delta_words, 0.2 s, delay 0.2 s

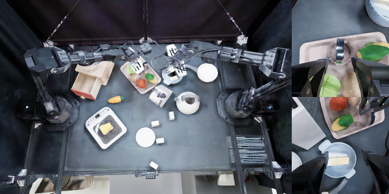R 97 815 441, -39 92 10, -36 -25 90, 59. L -29 914 509, 39 89 22, 50 0 -87, 39. Camera 974, 0 94 34, 100 0 0

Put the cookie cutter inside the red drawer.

R right 0 close 1 L right 7 up 7 away 9 tipaway 1 tipright 2 close 4
